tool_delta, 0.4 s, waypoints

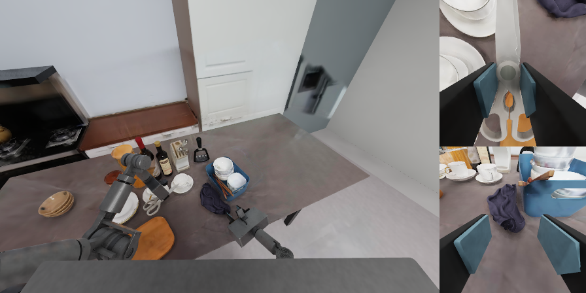R 57 709 326, -49 50 71, 82 0 57, 55. L -290 676 402, 19 98 6, 73 -10 -67, 25. Base. Camera 798, -1 66 75, 100 1 0

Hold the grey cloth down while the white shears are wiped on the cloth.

R500500500500500500501 L401424473504505493475
